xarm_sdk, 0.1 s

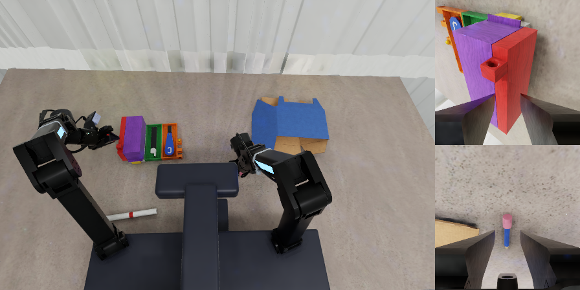R 296 -145 43, 25 3 -97, -14 99 -1, 34. L 406 346 104, 37 -51 -78, -6 82 -57, 29. Camera -97 -32 945, 49 -2 -87, -2 -100 1
right.set_servo_cartesian([296.0, -145.0, 42.8, -179.6, 14.5, -171.8])
right.set_gripper_position(342)
left.set_servo_cartesian([405.7, 345.6, 104.1, -143.7, 15.6, -164.3])
left.set_gripper_position(296)

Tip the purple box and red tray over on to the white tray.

right.set_servo_cartesian([296.0, -145.1, 42.6, -179.6, 14.4, -171.8])
right.set_gripper_position(346)
left.set_servo_cartesian([406.7, 343.7, 106.8, -143.6, 16.2, -164.6])
left.set_gripper_position(285)
